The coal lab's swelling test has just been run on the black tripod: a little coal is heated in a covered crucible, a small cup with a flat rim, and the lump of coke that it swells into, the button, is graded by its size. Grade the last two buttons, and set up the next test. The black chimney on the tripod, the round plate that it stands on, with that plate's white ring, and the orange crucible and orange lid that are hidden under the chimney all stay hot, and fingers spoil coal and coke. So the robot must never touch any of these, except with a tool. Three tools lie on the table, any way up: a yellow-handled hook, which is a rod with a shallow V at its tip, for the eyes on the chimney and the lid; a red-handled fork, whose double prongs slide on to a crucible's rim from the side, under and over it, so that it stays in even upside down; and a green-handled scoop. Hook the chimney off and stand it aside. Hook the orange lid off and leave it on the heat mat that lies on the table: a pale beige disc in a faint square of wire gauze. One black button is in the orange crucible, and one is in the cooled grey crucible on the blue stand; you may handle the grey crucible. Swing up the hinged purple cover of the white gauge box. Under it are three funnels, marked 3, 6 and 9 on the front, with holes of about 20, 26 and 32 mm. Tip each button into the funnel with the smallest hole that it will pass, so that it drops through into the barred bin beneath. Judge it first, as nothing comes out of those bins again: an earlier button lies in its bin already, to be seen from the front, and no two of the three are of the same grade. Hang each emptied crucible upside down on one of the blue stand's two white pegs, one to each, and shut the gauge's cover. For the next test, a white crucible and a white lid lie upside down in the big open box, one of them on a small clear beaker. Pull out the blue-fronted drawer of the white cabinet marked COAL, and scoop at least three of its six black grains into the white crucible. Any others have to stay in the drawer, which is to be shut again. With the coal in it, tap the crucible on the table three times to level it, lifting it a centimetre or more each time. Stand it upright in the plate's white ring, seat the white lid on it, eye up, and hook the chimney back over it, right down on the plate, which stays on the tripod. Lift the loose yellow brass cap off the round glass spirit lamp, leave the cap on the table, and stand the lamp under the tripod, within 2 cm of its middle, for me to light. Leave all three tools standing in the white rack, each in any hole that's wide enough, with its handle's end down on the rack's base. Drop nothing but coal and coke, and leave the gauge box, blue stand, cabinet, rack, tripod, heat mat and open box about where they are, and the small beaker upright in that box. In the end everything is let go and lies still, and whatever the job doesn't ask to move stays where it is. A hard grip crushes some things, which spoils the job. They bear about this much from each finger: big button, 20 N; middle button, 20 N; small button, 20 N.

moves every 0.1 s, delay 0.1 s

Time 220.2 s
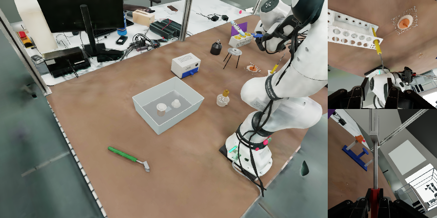C549 R769655570520509597560420495017e781532517 L674622479565569532481475595038e603524358

R484482463504489512490
R486484470503491510490
R482484468503491510490
R480483466502491511490
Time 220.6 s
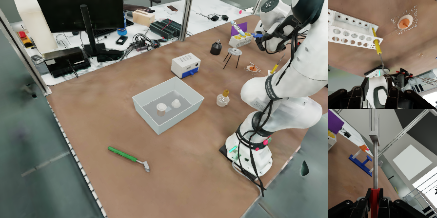C549 R766653561512508599567426498017e782531513 L674622479565569532481475595038e603524358

R477483461503490512490
R481485468502492509490
R480485467502492509490
R479486466502492510490
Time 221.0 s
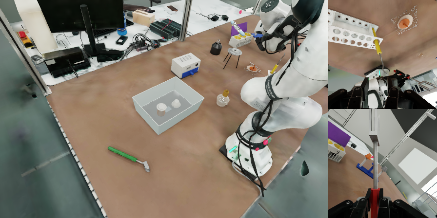C549 R760650550503507600574433502017e784531509 L674622479565569532481475595038e603524358

R477486461502491511490
R482488468502492509490
R481490466502492508490
R479490465502492509490
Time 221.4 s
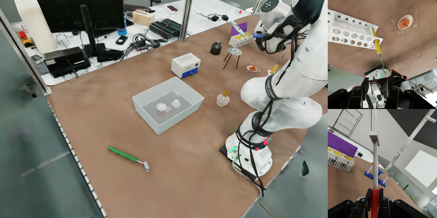C549 R754646541495505600580441508017e785531506 L674622479565569532481475595038e603524358

R476490460503492510490
R480493467502493507490
R478493466502492507490
R475493465502492508490
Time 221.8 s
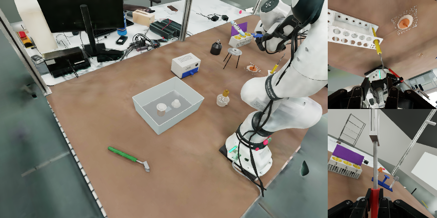C549 R749643531487503599585448512017e784532503 L674622479565569532481475595038e603524358

R470491462502490510490
R472492468502491508490
R469492467502490508490
R466492467502490509490
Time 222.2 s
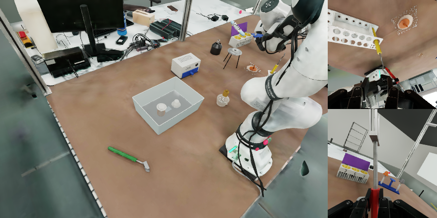C549 R743641521481501598588455517017e781534500 L674622479565569532481475595038e603524358

R462490463502489510490
R469492469502491508490
R467492469502491508490
R465492468502491509490
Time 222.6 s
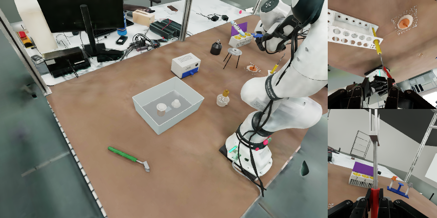C549 R735638511474498596590463524017e777537497 L674622479565569532481475595038e603524358

R460490465502490510490
R467492472501492508490
R465492472501492508490
R462491471501492509490
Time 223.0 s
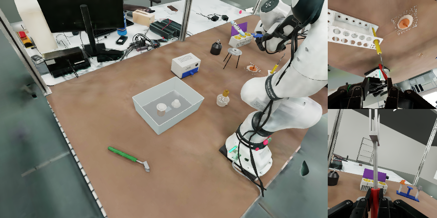C549 R728636504468495594590469530016e775539495 L674622479565569532481475595038e603524358

R457488468502491510490
R465491474502493508490e494510487
R464491474501493508490e494510486
R461490472501492509490
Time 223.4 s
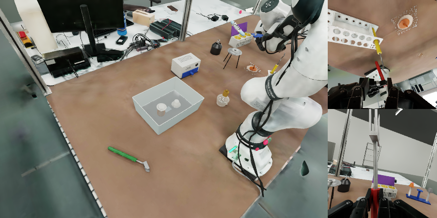C549 R719634496462493592591476535016e772542492 L674622479565569532481475595038e603524358

R456487469501491510490
R464489475501493508490
R463489475501493508490
R460489473502492509490
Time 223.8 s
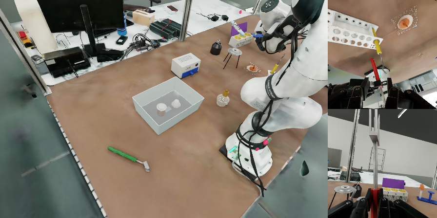C549 R710631489457490590590483541016e771544489 L674622479565569532481475595038e603524358

R456487470502491510490
R464489475502493508490
R464489474501494508490
R463489474501493508490
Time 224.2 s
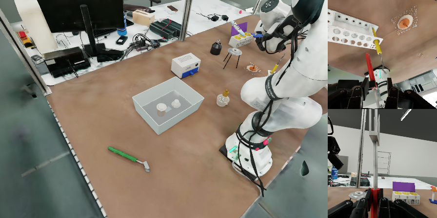C549 R700629482452487587588490547016e769547487 L674622479565569532481475595038e603524358

R461488473502493509490
R464489476502494508490
R470496480502495506490
R475502483502496505490
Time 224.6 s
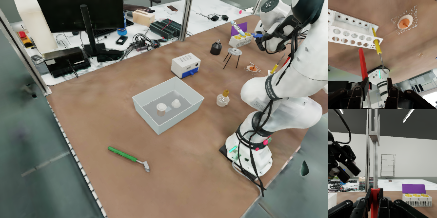C549 R692627476448484584585497552016e767550485 L674622479565569532481475595038e603524358

R479505486502496504490
R482506488503497504490
R485503491502497504490
R488502493502498503490
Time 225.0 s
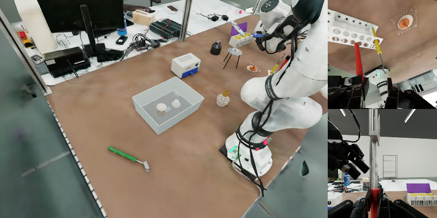C549 R688629473447483583584499554016e764553483 L674622479565569532481475595038e603524358

R489502495502498503490
R490502496502498503490
R490503496502498503490
R491503496502498503490
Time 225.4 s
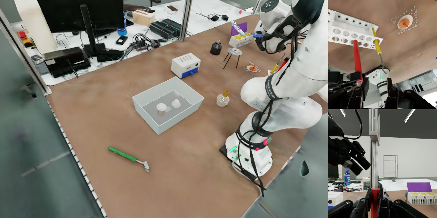C549 R687632472447483583584499554016e763556482 L674622479565569532481475595038e603524358

R491500496502498502490
R491497496502498502490
R491495497502498502490
R491493497502498503490
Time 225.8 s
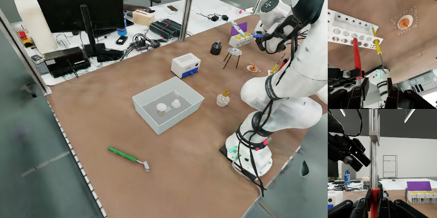C549 R687634472447483583584499553016e762557481 L674622479565569532481475595038e603524358

R491493497502498503490
R491494497502498503490
R491494497502497502490
R491494497502497502490
R491494497502497502490
R491495497502497502490
R491495497502497502490
R493496498502498502490
R494496498
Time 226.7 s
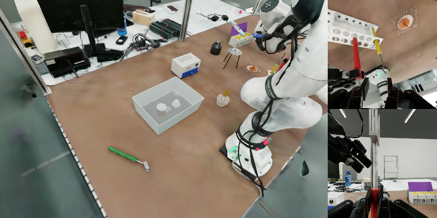C549 R687633472447482583584500554016e762557481 L674622479565569532481475595038e603524358

R494497498
R494496498
R495496498
R495497498
R495497498
R495497498
R495496499
R495496499
R495497499
R496498499
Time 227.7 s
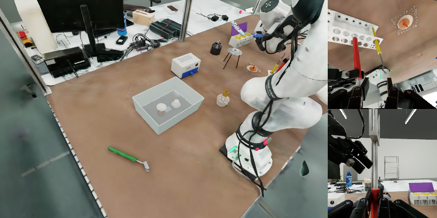C549 R686633472446481582584500555016e762557481 L674622479565569532481475595038e603524358

R496498499
R497498499
R497498499
R497498499
R497498499
R497498499
R497498499
R498499499
hold
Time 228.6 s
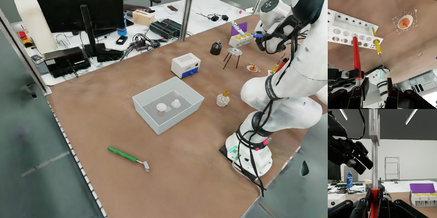C549 R685633472446480582583501555016e762557481 L674622479565569532481475595038e603524358

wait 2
R499502499500501498490
R498505498500501497490
R498505499500501497490
R498504499501501497490
R499503499501501497490
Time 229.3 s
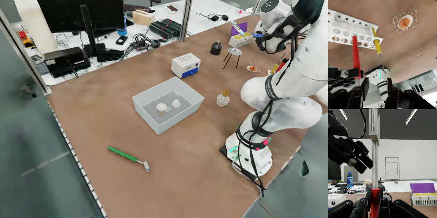C549 R685633471446480582583501555016e761558481 L674622479565569532481475595038e603524358

R499501499501500497490
hold
hold
hold
hold
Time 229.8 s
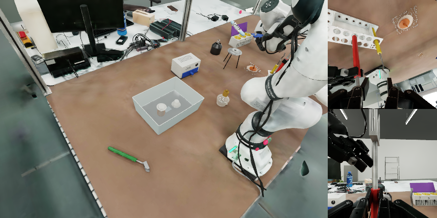C549 R685634471446480582583500555016e761558480 L674622479565569532481475595038e603524358

hold
hold
hold
hold
